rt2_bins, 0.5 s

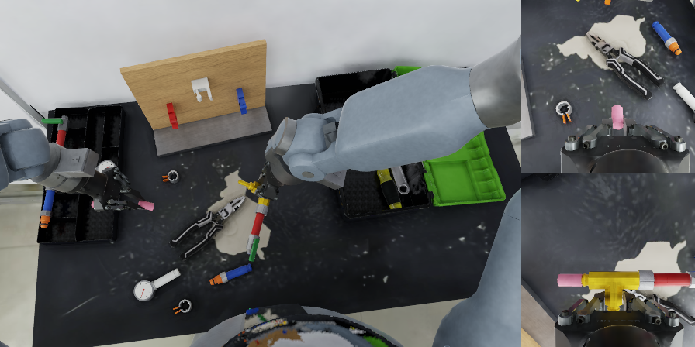R 378 -13 99, 11 29 -95, -93 38 1, 24. L 375 248 91, -11 -43 -90, -97 22 2, 15. Camera 111 15 940, 34 -4 -94, -12 -99 0

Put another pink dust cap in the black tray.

0 128 128 128 128 128 128 255 119 169 119 137 127 138 255
